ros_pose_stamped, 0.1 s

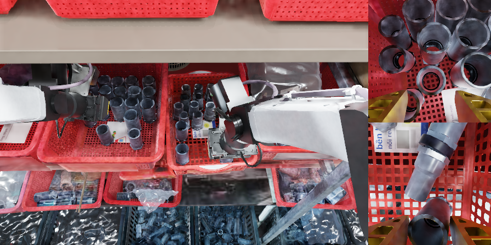R 372 -112 58, 32 3 -95, 8 -100 0, 36. L 498 232 81, 63 -13 -76, -20 -98 1, 44. Camera 52 -5 617, 58 -1 -81, -1 -100 0
right_pose: {position: {x: 0.3724, y: -0.1120, z: 0.0578}, orientation: {x: -0.986, y: -0.037, z: -0.164, w: 0.008}}
right_gripper: {position: 0.0360}
left_pose: {position: {x: 0.4978, y: 0.2325, z: 0.0807}, orientation: {x: 0.934, y: -0.093, z: 0.343, w: 0.037}}
left_gripper: {position: 0.0442}

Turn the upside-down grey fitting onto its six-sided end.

right_pose: {position: {x: 0.3692, y: -0.1131, z: 0.0543}, orientation: {x: -0.987, y: -0.037, z: -0.155, w: 0.009}}
right_gripper: {position: 0.0502}
left_pose: {position: {x: 0.4979, y: 0.2324, z: 0.0809}, orientation: {x: 0.934, y: -0.093, z: 0.343, w: 0.037}}
